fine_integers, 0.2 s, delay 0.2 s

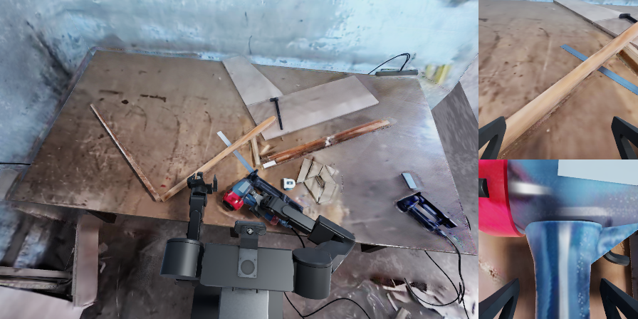R 342 -36 42, 27 47 -84, 87 -50 0, 75. L 436 230 126, 93 1 -36, 2 -100 3, 99. Camera -82 29 1271, 48 3 -88, 9 -100 2
34216,-3610,4159,-23941,-13792,-7125,7528,43550,22971,12579,25789,452,17699,9936

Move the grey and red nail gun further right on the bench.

34424,-3469,3941,-23740,-13727,-7481,7610,43550,22971,12579,25789,451,17699,9936
